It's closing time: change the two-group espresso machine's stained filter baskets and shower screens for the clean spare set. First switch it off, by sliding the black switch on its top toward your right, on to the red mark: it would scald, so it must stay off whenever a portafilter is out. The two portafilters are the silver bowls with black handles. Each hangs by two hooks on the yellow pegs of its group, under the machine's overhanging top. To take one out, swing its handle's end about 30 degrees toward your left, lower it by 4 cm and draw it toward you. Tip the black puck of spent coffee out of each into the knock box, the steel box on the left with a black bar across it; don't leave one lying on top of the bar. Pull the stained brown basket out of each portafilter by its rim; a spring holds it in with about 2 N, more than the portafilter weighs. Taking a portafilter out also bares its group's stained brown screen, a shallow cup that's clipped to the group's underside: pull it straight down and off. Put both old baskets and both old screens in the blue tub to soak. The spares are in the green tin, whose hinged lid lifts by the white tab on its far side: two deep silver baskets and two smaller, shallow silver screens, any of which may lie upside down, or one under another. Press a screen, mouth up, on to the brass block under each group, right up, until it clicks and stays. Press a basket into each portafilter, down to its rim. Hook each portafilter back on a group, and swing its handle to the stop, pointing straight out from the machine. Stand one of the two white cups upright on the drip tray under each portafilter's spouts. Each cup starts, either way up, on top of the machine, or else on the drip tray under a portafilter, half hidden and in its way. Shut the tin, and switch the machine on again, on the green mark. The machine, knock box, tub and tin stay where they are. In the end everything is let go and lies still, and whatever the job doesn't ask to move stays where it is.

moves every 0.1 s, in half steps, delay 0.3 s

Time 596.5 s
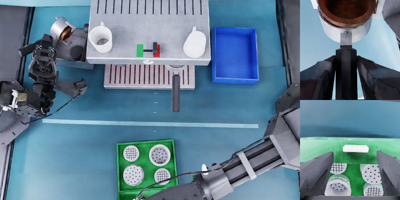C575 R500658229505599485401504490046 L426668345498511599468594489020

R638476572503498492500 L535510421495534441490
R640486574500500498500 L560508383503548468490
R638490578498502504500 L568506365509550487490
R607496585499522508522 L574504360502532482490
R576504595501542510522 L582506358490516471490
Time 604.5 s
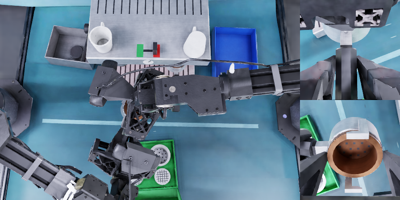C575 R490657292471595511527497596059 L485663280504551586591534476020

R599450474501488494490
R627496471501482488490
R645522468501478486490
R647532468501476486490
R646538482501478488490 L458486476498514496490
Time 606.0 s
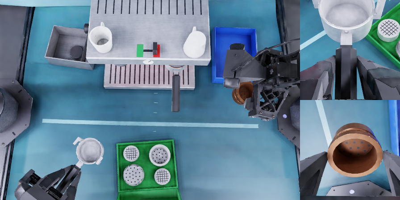C575 R561658304485599507523496597059 L454664252544556570581509442020

R513554636484556477490 L508598456498496498490
R490548644483546483490 L504578476
R482544647487538489490 L499566486
R483556629490528495490 L499542494
R485568611492522497490 L498524496
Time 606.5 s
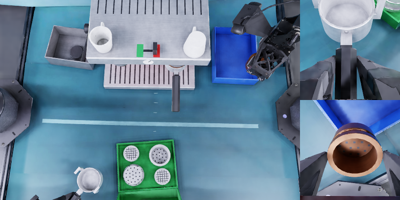C575 R572670332499600503563498578059 L452686237549556566580500440020

R488584567496512498490 L496512496
R491594533 L496510496
R495566510 L498508498
R502540498 L496510498
R504520494 L496506498
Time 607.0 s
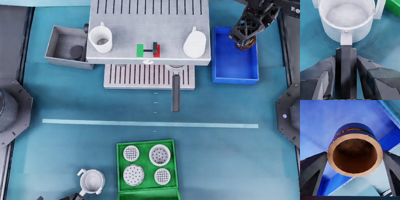C575 R569683353501600500574500568059 L452690237549556566580500440020

R505516492 L498504498
R504514494
R505516492
R504512494
R502508496
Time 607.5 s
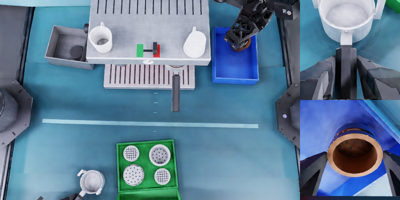C575 R569686353501600500574499568059 L452691237549556566580501440020

hold
hold
hold
hold
R500500500500500500514 L500502502500500502523
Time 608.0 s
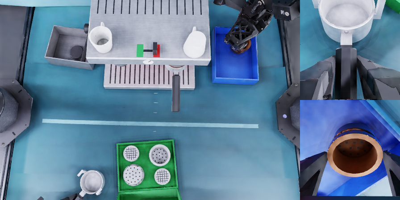C575 R570688353502600498574500568059 L452691237550556566580501440020

R500500500500500500506 L500500500500502502523
L500500500500500500519
hold
hold
hold
hold
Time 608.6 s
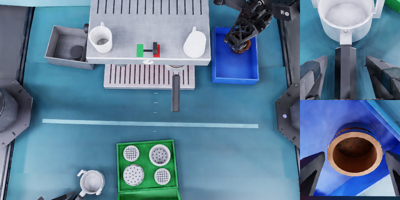C575 R570688353502600498574500568065 L452691237550556566579502439041

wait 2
R500472500 L491466485
R500444500 L480432472496496500500
R498420504 L508400499488490497500
R496410506 L537386533482486495500
R496438506 L565380564481480492500
R496466506 L576384581481478490500
R495484508 L581394591485476491500
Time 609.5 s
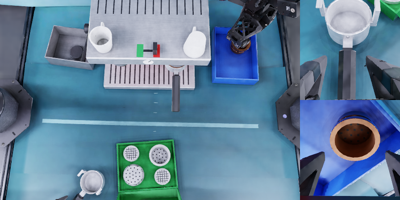C575 R570681352503600497574500568065 L451680235548558566581499441041

R495486508 L582404593487476491500
R493486507 L592426602493472493500
R496490506 L599444607498470496500
R498496502 L603456611502470496500
L605460611504470496500
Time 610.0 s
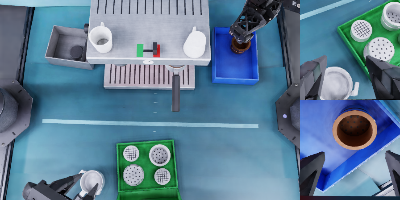C575 R570675352503600497574500568065 L466659251540563566589489456041

L603464613504472498500
L605464613504472496500
L605480613506474499500
L603496615508474503500
L597530607509478509500
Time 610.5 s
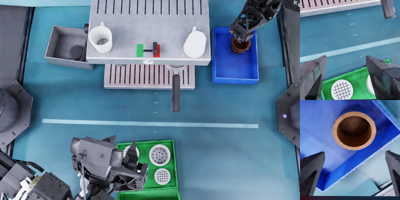C575 R570675353502600498574500568065 L490649277524562575597488479041

L592556604511480513500
L588572600509484513500
L586574598509486511500
L559542567506490504500
L531512539504494500500
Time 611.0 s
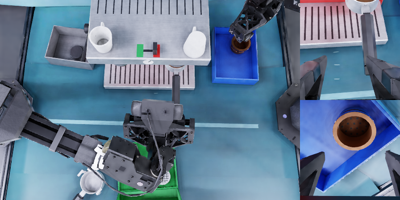C575 R570675353502600498573500568065 L508657296508558581600496493041

L513488513
L508486503
L508486505
L508488503
L506488502
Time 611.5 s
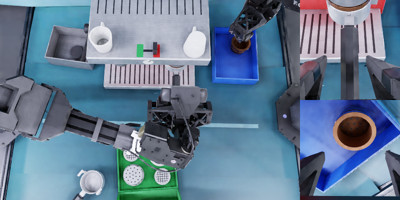C575 R569675353502600498573500568065 L516666307499556583600501500041

L502494504
L502494502
L502494502
hold
L500496502
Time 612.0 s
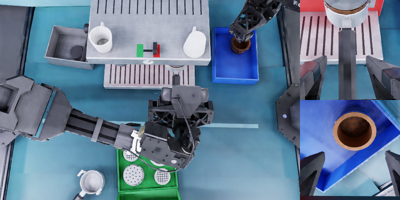C575 R569675353502600498573500568065 L517665307501555583600501499041

L500496502
hold
L500508518
L499520538498500498500
L496528552
L495528556498496500500
L494520544
L494512524
L495506508
L494502505
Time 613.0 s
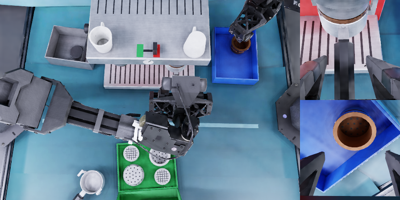C575 R569675353502600498573500568065 L518669315501557582600500499041

L494502503
L496502502
L496500504
L496502502500500500460
L498498502500500498460
L498498504498500498472
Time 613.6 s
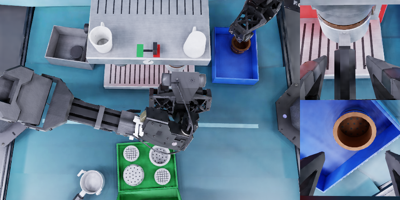C575 R569675353502600498573500568065 L517670316501557582600500499041

L500498502498500500480
L500500502500498500480
L500500502500498500480
L494500501500512500490
L490500501500526500490
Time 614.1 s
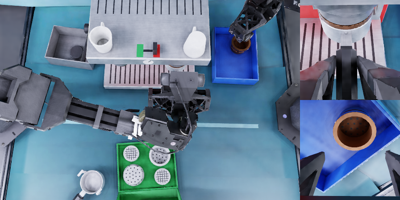C575 R569675353502600498573500568065 L517670316501557582600500499021

L488498503500534498490
L486498501500536498490
L490498501502524500490
L490498499502524500490
L488500501502528500490
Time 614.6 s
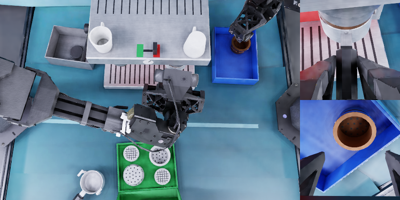C575 R569675353502600498573500568065 L515670316513558581599499485021

L490498499502524500490
L492500503502526500490
L490500505502530500490
L492500505502524500490
L496500504502512500490
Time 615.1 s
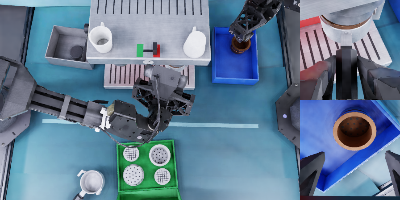C575 R569675353502600498573500568065 L513670316528558577594499467021

hold
hold
hold
hold
hold
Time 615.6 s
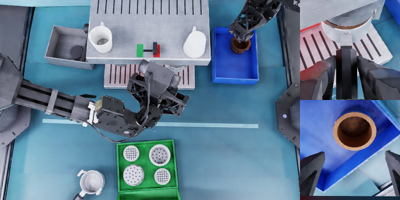C575 R569675353502600498573500568065 L512670317536557574590498457021

R520498452507500485500 L500498498
R542496405515500469500 L500500496502500502490
R553496368527488464500 L498502496
R560498363535476465500
R559500376540462475500 L500508496
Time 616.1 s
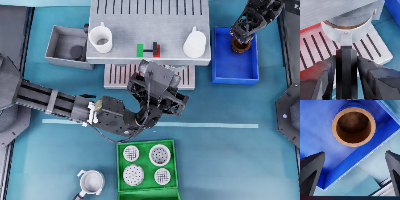C575 R571674349507600501575494566065 L512670317536557574590499456021

R557502392543452486500 L498516498
R547504414540446499500 L498522498
R538504431538440507500 L498530498
R512504453540444507500 L498534498
R491502465546450508500 L496540498499500506490
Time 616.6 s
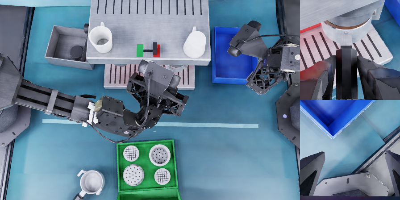C575 R582672320516592536554461575065 L512670317537556574590498457021

R461502489556472501500 L496534496499500506490
R439500507566490498500 L496528498
R422496520570504506500 L498538496
R410490519569506518500 L498552498
R404490516561504533500 L494548499501502506490
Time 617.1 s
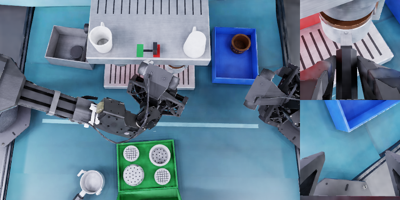C575 R577671313495573568536438570065 L512672317537556574590498457021

R404490514557500541500 L494534498501502506490
R408490514548498548500 L483522468
R409490512542494552500 L469518441
R410490515535492557500 L441514419499504508490
R412490515529490559500 L421502409501508508490
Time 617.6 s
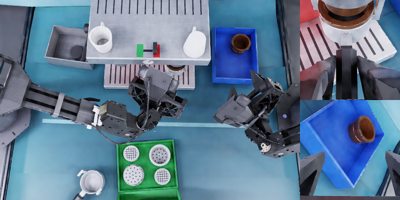C575 R557669316485536592558428538065 L511676317537556574590498457021

R416492517523488560500 L390490421501514510490
R416492515519484562500 L367488435503518514490
R421492513513482561500 L352488443505524514490
R421492513511480561500 L348490445505528512490
R423492512507478561500 L348492443505538510490
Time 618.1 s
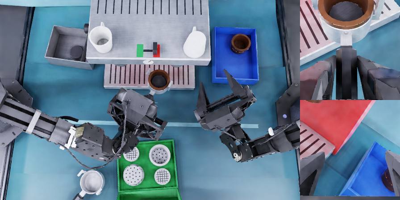C575 R539668318469510594582453532065 L496676302539557572587502451021

R425492512503476560500 L348494445503542508490
R453494510503484538500 L358496490502532504490
R481496506505492514500 L367500533500520502490
R498496504 L396504596500488500490
R502498502 L417508629498464500490
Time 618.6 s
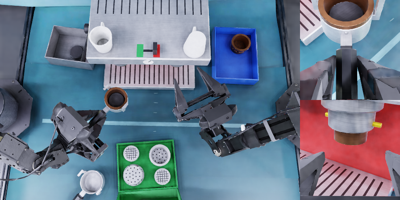C575 R522667319455489589589495545065 L465670289554558561571506430021

R504500504 L429510651498442500490
R504500504 L431510657500430500490
R504498502 L433510647502426504490
L436510635501426506490
R504500504 L439510627501424508490
